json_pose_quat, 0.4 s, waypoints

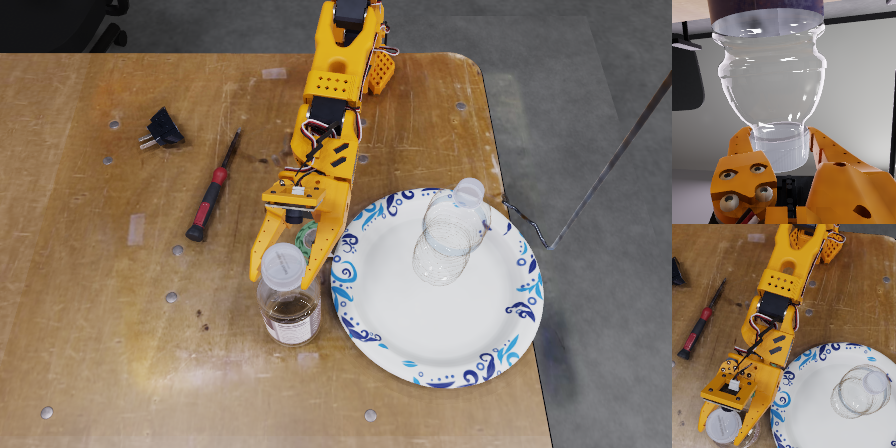R 381 -78 180, 97 -18 -18, 19 98 6, 38. Camera 545 -36 601, -45 0 -89, 0 100 0
{"arm": {"position": [0.381, -0.078, 0.180], "rotation": [0.641, 0.093, 0.761, -0.039], "gripper": 0.038}}

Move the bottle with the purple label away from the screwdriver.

{"arm": {"position": [0.381, -0.078, 0.172], "rotation": [0.646, 0.092, 0.757, -0.039], "gripper": 0.000}}
